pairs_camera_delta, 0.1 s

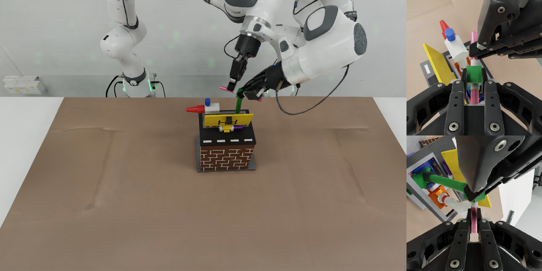R 93 -161 803, -36 91 19, -29 9 -95, 10. L 130 -141 788, -64 21 74, 43 -70 57, 23. Camera 876, 1 -60 -80

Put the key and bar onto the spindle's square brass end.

R: position x=+1 y=+0 z=-1 grip=+24 | L: position x=-2 y=+0 z=+2 rotation rx=+0.1 ry=+0.2 rz=+0.2 grip=-23
